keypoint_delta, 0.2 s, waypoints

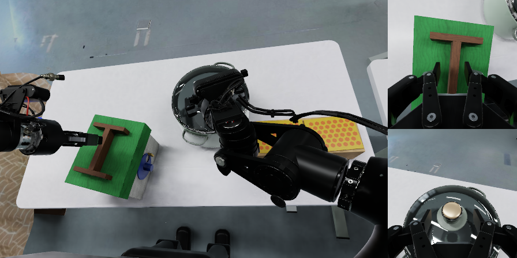R -52 507 337, -22 56 80, 97 0 26, 70. L -362 499 210, 17 94 29, 98 -12 -17, 43. Camera 726, -16 90 40, 98 18 0

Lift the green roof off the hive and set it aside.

R499496501500499501500499501 L519503487468514486478498494
